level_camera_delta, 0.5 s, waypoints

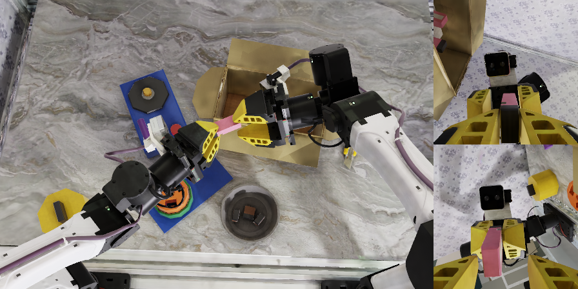R 29 679 288, -97 21 -14, 24 92 -30, 39. L -23 679 277, 72 2 70, -20 -95 23, 13. Camera 935, -2 94 35, 100 2 0

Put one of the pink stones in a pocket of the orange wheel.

R535497523511504480499 L497505497497499507487
